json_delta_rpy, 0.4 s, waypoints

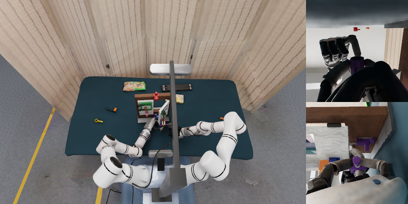R 377 -81 74, 60 80 2, 0 2 -100, 13, tips 14 97 113, 5 114 148, -8 78 94, -25 82 77, -43 76 77. L 375 -41 64, -1 -99 -10, 100 -1 3, 22, tips 18 96 115, 44 116 141, 34 75 79, 51 74 70, 61 80 51. Camera -129 49 1255, 51 -2 -86, -2 -100 0

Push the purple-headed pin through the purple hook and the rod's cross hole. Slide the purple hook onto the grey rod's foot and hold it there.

{"right": {"position": {"x": -1.0, "y": 2.9, "z": 0.2}, "rotation": {"roll": 0.4, "pitch": 1.7, "yaw": -0.1}, "grip": 0.00, "thumb": {"thumb_x": 0.0, "thumb_y": -0.1, "thumb_z": 0.5}, "index": {"index_x": 0.0, "index_y": -0.3, "index_z": -0.1}, "little": {"little_x": 0.0, "little_y": 0.0, "little_z": -0.2}}, "left": {"position": {"x": -0.4, "y": -0.7, "z": 0.4}, "rotation": {"roll": -0.1, "pitch": 0.0, "yaw": -0.1}, "grip": 0.00, "thumb": {"thumb_x": 0.2, "thumb_y": -0.2, "thumb_z": 0.6}, "index": {"index_x": 0.0, "index_y": -0.1, "index_z": 0.0}}}
